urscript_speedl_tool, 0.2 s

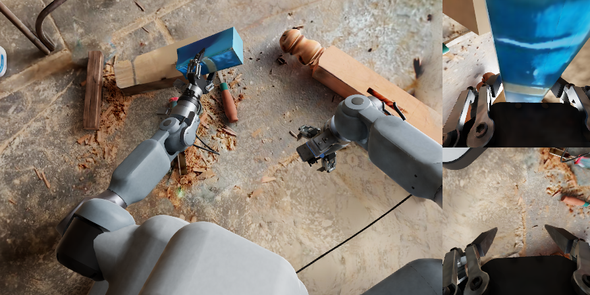R 250 1169 202, -16 98 -11, -53 0 85, 99. L -38 1232 526, 34 24 91, -42 -83 38, 79. Camera 1431, 0 98 19, 100 0 0

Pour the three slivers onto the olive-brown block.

speedl(in_tool([0.000, 0.000, 0.000, 0.00, 0.00, 0.00]), a=5) # right
rq_move(3) # right
speedl(in_tool([0.004, 0.003, -0.006, -0.01, -0.03, -0.05]), a=5) # left
rq_move(117) # left
